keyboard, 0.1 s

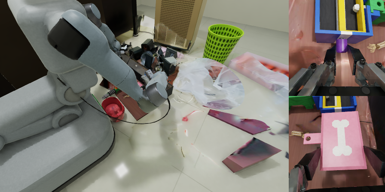R -26 821 843, -42 77 47, 73 -2 69, 75. L -195 854 1021, 24 80 -54, -72 -23 -66, 19. Camera 893, 0 74 68, 100 0 0

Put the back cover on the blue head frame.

R> a2 f1 w2 x41 L> x19
